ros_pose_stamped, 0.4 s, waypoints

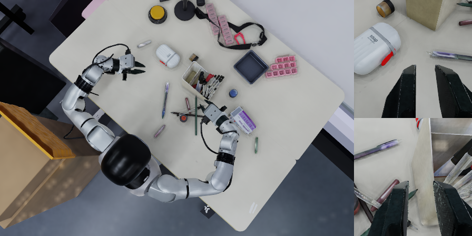R 344 -55 134, 16 87 -46, 98 -8 19, 20. L 299 226 133, 55 -66 -51, -77 -64 1, 16. Camera 138 -98 1328, 8 8 -99, 63 -77 -1
right_pose: {position: {x: 0.3441, y: -0.0552, z: 0.1339}, orientation: {x: -0.594, y: -0.615, z: -0.431, w: 0.288}}
right_gripper: {position: 0.0204}
left_pose: {position: {x: 0.2994, y: 0.2258, z: 0.1333}, orientation: {x: 0.788, y: -0.367, z: 0.447, w: 0.213}}
left_gripper: {position: 0.0162}

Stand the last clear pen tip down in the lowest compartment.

right_pose: {position: {x: 0.3191, y: -0.0409, z: 0.1109}, orientation: {x: -0.511, y: -0.780, z: -0.292, w: 0.215}}
right_gripper: {position: 0.0219}
left_pose: {position: {x: 0.2996, y: 0.2260, z: 0.1333}, orientation: {x: 0.787, y: -0.367, z: 0.448, w: 0.212}}
left_gripper: {position: 0.0159}
